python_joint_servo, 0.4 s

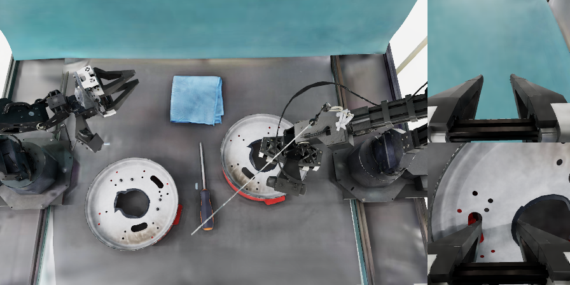R joints -2 -8 46 1 52 -77, 5 -219 57, -1 1 -100, 27 96 0, 38. L joints 25 -37 66 0 -30 91, 147 157 269, 42 -91 0, 0 0 -100, 33. Camera -263 -14 958, 34 -2 -94, -2 -100 1
right.servo_j([-0.026, -0.144, 0.809, 0.020, 0.901, -1.338])
right.gripper.move(0.038)
left.servo_j([0.429, -0.639, 1.158, -0.002, -0.521, 1.581])
left.gripper.move(0.033)

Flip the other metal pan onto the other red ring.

right.servo_j([-0.025, -0.116, 0.827, 0.022, 0.850, -1.332])
right.gripper.move(0.000)
